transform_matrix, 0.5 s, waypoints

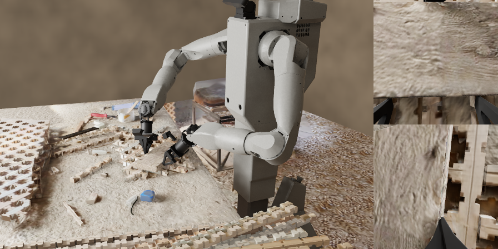R 525 -161 57, 20 47 -86, 73 -66 -19, 0. L 439 -63 46, 43 -48 -76, -76 -66 -1, 89. Base. Head 0 58. Camera 1051 1643 885, -36 -87 -34, -92 38 0
right matrix: 0.656 0.727 0.203 0.525 0.587 -0.660 0.468 -0.161 0.475 -0.188 -0.860 0.057; gripper: 0.000
left matrix: 0.494 -0.755 0.431 0.439 -0.579 -0.655 -0.485 -0.063 0.649 -0.011 -0.761 0.046; gripper: 0.089
base: 0.000 0.000 0.000
head: 0.000 1.018

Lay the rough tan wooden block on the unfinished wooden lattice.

right matrix: 0.656 0.740 0.146 0.506 0.587 -0.623 0.517 -0.138 0.474 -0.254 -0.843 0.056
left matrix: 0.468 -0.755 0.460 0.447 -0.546 -0.656 -0.521 -0.079 0.695 -0.007 -0.719 0.062
head: 0.000 1.019
